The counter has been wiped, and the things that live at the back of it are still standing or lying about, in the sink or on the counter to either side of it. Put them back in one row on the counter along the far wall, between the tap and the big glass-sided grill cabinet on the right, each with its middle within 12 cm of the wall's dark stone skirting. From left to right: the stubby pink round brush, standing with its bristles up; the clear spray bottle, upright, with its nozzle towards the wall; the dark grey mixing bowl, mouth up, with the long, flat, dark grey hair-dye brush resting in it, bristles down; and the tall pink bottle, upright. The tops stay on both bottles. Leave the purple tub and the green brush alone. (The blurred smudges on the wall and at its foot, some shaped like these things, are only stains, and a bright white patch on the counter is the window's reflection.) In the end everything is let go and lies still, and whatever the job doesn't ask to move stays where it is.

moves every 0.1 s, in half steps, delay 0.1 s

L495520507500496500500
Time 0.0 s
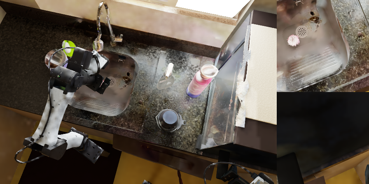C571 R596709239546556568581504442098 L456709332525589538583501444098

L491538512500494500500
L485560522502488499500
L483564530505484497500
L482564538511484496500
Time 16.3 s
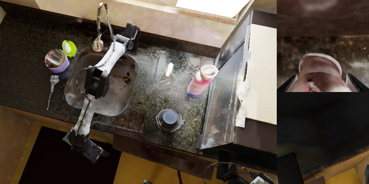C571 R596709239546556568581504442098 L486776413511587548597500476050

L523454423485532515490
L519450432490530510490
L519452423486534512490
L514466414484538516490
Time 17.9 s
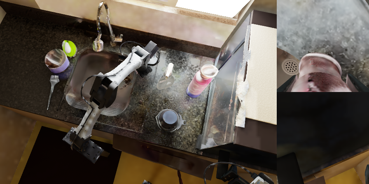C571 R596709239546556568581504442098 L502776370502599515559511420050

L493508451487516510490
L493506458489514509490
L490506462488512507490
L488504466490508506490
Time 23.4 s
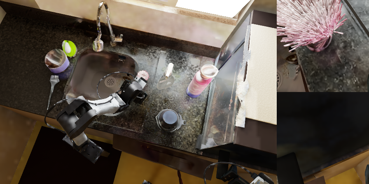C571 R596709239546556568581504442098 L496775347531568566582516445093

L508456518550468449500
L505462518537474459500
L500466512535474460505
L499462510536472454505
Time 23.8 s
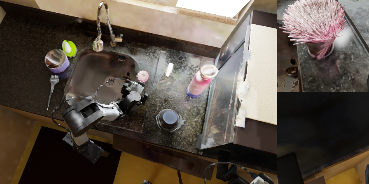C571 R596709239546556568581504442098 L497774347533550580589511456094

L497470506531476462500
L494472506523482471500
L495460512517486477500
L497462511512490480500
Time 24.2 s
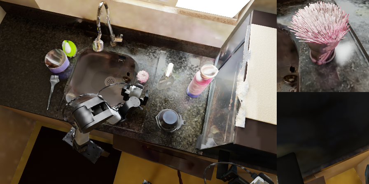C571 R596709239546556568581504442098 L498773347531537587593505464097

L496476505508494486500
L497482502506494490500
L497488502504496491500
L497494499
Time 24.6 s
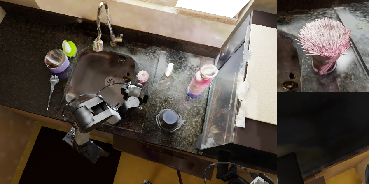C571 R596709239546556568581504442098 L498770348530532590595501467097

hold
hold
hold
hold
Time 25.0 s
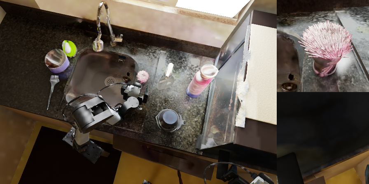C571 R596709239546556568581504442098 L497769348530531590595499468097

L513512523
L524520544
L525518545
L525516548
L521510546
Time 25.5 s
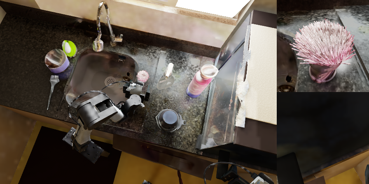C571 R596709239546556568581504442098 L500772352529531590595499469097

L524512546
L521512541502506503500
L517510534502506503500
L515508526502506503500
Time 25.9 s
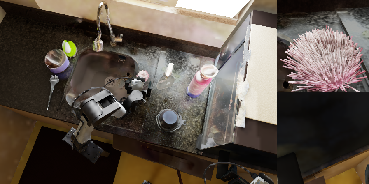C571 R596709239546556568581504442098 L502774358529531590595498470097

L514508524
L513506523
L512506525
L510506526
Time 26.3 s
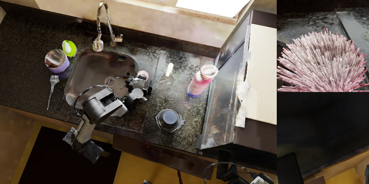C571 R596709239546556568581504442098 L503775360530531590595499469097

L509506525
L508508518
L508506514
L508506509
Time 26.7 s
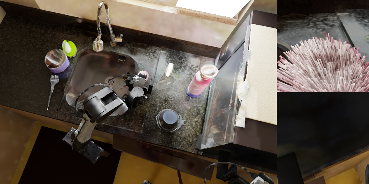C571 R596709239546556568581504442098 L504775362530530590595499469097

L506504510
L506504510
L506504510
L505504509
L503504505
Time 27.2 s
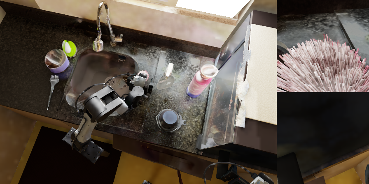C571 R596709239546556568581504442098 L504775363531530590595499468097

hold
hold
hold
hold
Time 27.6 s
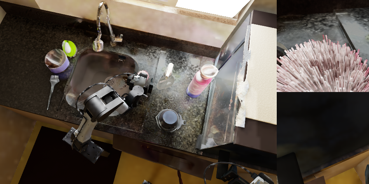C571 R596709239546556568581504442098 L505775364531530590595500467097

L500500500498500501495
L497502499498500501495
L497502499498500501494
L497500499500500500494
L499500498500500500494
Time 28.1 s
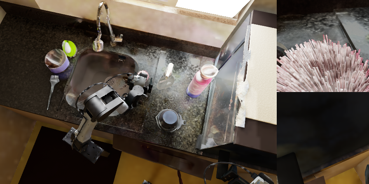C571 R596709239546556568581504442098 L504776364531531590595500467090

L499500498500500500494
L499500498500500500494
L499500498500500500494
L501500497500500500494
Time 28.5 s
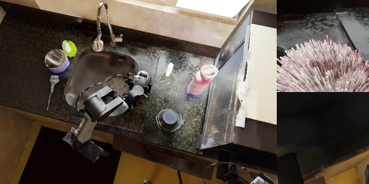C571 R596709239546556568581504442098 L504776364531531590595500467082

L499500498500500500494
L499500498500500500494
L501500497499500498494
L501500497499500498494
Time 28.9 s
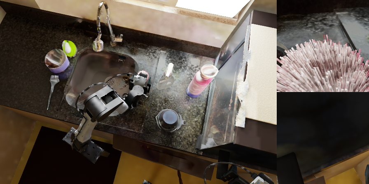C571 R596709239546556568581504442098 L504776364531531590595500467073

L501500497500500500494
L499500498500500500494
L501500497500500500494
L501500497499500498494
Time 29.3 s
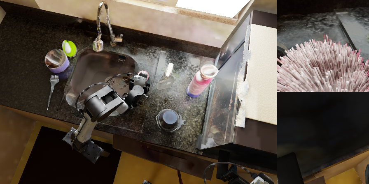C571 R596709239546556568581504442098 L504776364531531590595500467064

L502500499499500498494
L500500500500500500494
L500498500500500500494
L500498500500500500494
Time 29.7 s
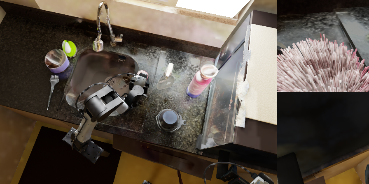C571 R596709239546556568581504442098 L504776364531531590594500467055

L500498500500500500494
L500500500500500500495
L498500501500500500495
L500488500500500500507
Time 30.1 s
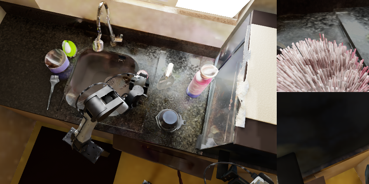C571 R596709239546556568581504442098 L504776364531531590594500467054

L500480500
L499454498
L500430500
L503434501
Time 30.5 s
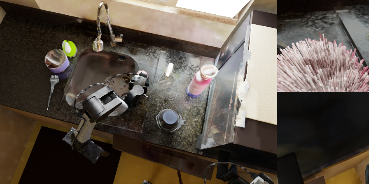C571 R596709239546556568581504442098 L504774363531533589594501467054

L504454503
L502484503
L502496503
L505490504
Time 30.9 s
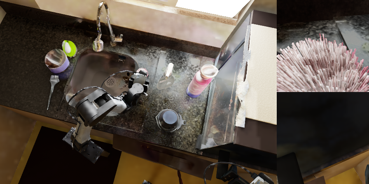C571 R596709239546556568581504442098 L504768363531532590594501467054

L506488503
L505486504
L505486504
L505486504
L505486504
L505486504
L505488504
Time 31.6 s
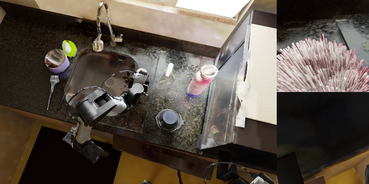C571 R596709239546556568581504442098 L504768363531533589594501467054

L502490503
L501494502
L500494500
L502494499
L500494500
hold
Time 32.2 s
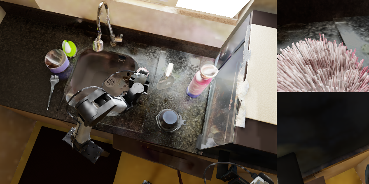C571 R596709239546556568581504442098 L504767364531532590594500467054

hold
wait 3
L492502518500494500500
L485504538500488500500
L476504564499478498500
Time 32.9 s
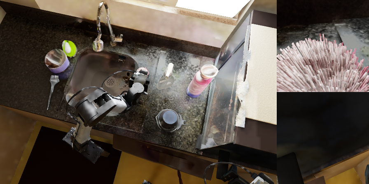C571 R596709239546556568581504442098 L505766365531530590595500467054

L465516581498472501500
L456536584494468506500
L452554582490468510500
L451558580489466513500
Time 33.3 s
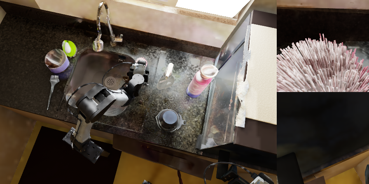C571 R596709239546556568581504442098 L502761378522525594598495479054

L452554582489466513500
L452550582488468511500
L449548581487468510500
L447548578489468509500
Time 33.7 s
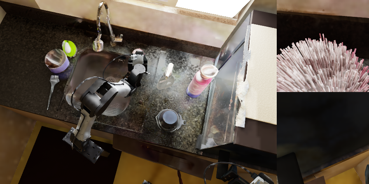C571 R596709239546556568581504442098 L497761392508524597600495493054

L447552578489470509500
L448556575487470510500
L452560570484472509500
L459558550484478509500
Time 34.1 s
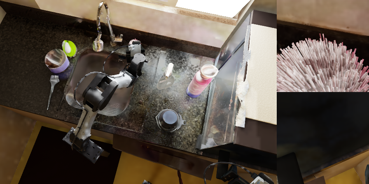C571 R596709239546556568581504442098 L492760406495523597600493507054

L466572533484484509500
L471584521484486512500
L474590519484488512500
L475588516484488512500
